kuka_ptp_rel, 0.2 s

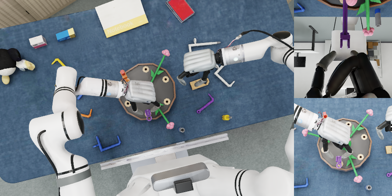R joints 58 -71 -5 -51 -140 78 71, 317 -150 203, -75 28 -60, 32 95 5, 32, tips -22 100 118, -37 127 139, -30 83 79, -44 83 63, -60 81 54. L joints -88 -92 38 -47 113 89 -58, 256 35 179, -85 0 -52, 0 -100 -1, 31, tips 18 96 122, 42 124 140, 32 81 77, 43 81 61, 56 86 48. Camera 225 42 1008, 10 -2 -99, -24 -97 0

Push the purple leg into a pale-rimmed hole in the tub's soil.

R: GRIP(39.2)
L: PTP_REL {A1 0.64, A2 -2.17, A3 -0.07, A4 3.92, A5 0.12, A6 0.93, A7 -2.74}
L: GRIP(36.9)
